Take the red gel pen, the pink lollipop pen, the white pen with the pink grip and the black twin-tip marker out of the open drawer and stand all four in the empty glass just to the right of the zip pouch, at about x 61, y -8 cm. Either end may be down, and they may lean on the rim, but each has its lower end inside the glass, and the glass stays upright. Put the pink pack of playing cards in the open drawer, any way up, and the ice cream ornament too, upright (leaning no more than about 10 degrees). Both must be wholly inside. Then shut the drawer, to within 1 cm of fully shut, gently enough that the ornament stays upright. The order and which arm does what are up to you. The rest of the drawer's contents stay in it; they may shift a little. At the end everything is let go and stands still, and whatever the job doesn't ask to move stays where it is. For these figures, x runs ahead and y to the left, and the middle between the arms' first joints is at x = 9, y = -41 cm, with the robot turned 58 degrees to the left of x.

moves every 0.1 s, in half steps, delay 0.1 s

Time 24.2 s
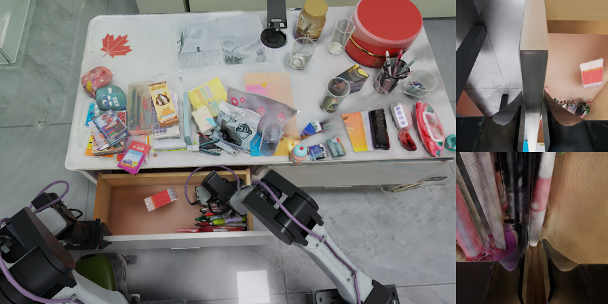C567 R512773339498587549490451586015 L413745290501600502498498600017

R497508504
R497506504
R497508504
R497510506
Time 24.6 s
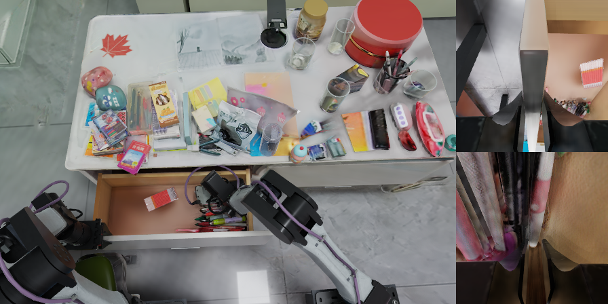C567 R512773339498587550490450586015 L413745290501600502498498600017

R497510506
R497512508
R497512508500500502495
R497512508500500502495
R497512508
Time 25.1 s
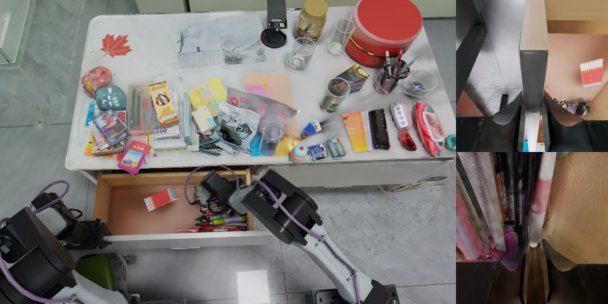C567 R512773339498587549489451587013 L413745290501600502498498600017

R497510510
R497510510
R497510510
R497510510
R497510510
R497510510
R497510510
R497510510
R497510510501500504489
R497510510501500504489
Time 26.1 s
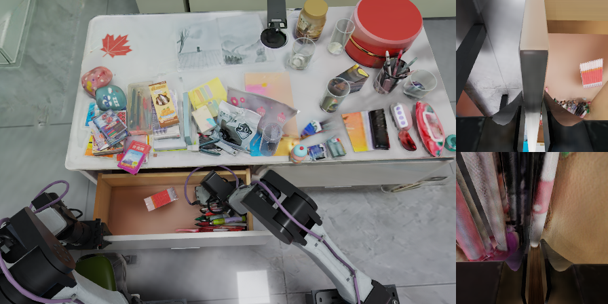C567 R512774339499587549489452587008 L413745290501600502498498600017

R496508512
R497512506
R497510506
R497510506
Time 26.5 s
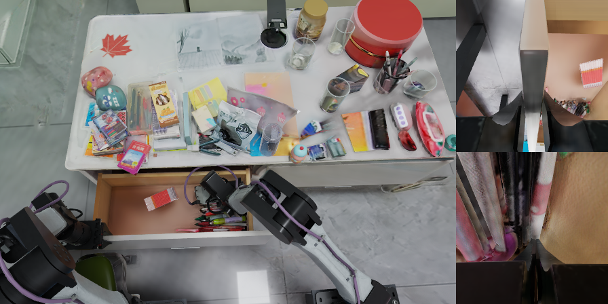C567 R512773340499587550489451586000 L413745290501600502498498600017

R497510506
R497510506
R497508506
R497504504
R497504504
R497504504
R497504504
R497504504
R497506504
R497504504
R497504504
R497504504
R497506504
R497504504
R497504504
R497506504
R498506502
R498506502499498506500
R497506504499494506500
R498506502499492506500
R498506502499490506500
R500506498497490504500
R500506498497488504500
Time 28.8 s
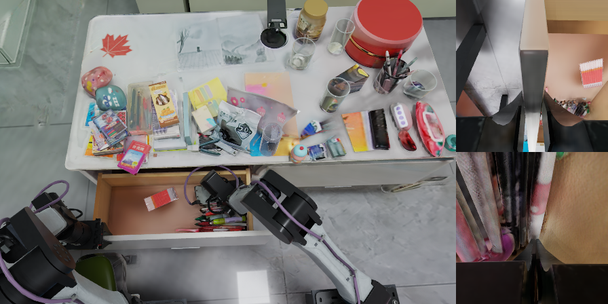C567 R511773341498586551487450585000 L413745290501600502498498600017

R500506498495490505500
R500506498495492505500
R501506496495494505516
R501506496495496507516
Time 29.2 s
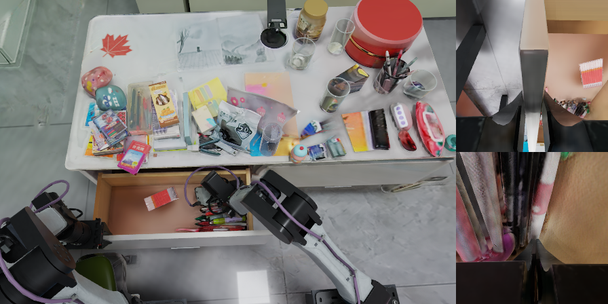C567 R511773341498586551484449585000 L413745290501600502498498600017

R501506496495496507513
R500504498495496507500
R500504498495496505500
R500504498495496505500
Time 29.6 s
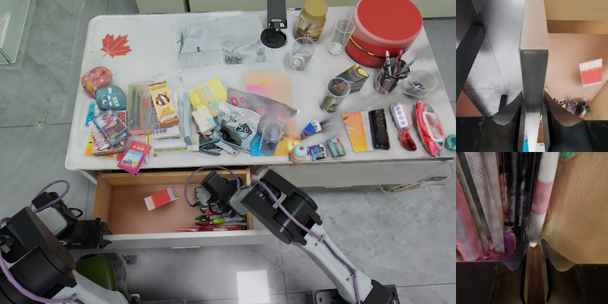C567 R511773341497586551484449585013 L413745290501600502498498600017

R500504498495496505500
R500504498495496505500
R501496492495496505500
R502488488495496505500
R502480484495498505500
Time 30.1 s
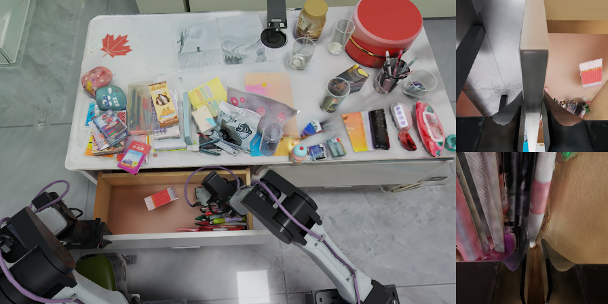C567 R511773341497586551484449585013 L413745290501600502498498600017

R505472480495498505500
R505464476494498503500
R504456472492498503500
R501460476492498501500
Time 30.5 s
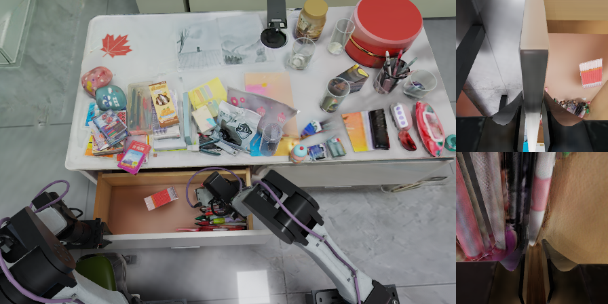C567 R511773340494586551484449584015 L413745290501600502498498600017

R503462480
R504468482
R504470482
R504470482
R504470482
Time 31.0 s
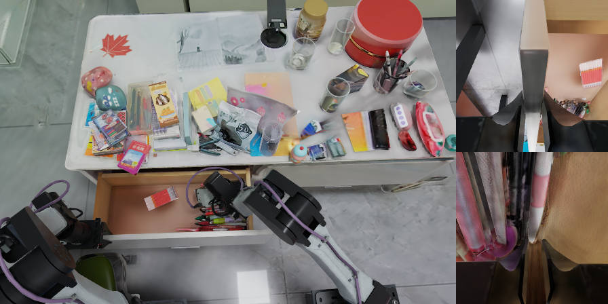C567 R511771339493586551484449585015 L413745290501600502498498600017

R504472484
R504482488
R503494490
R505500493
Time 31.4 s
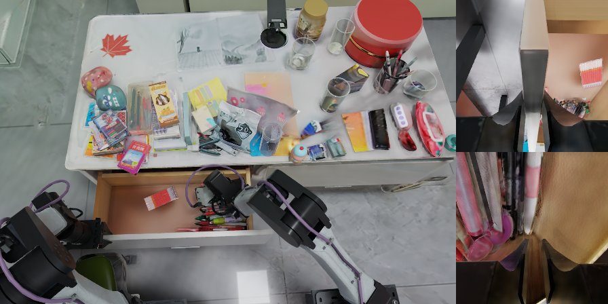C567 R511767339492586550485450585015 L413745290501600502498498600017

R507502495
R507502495
R507502495
R506502497
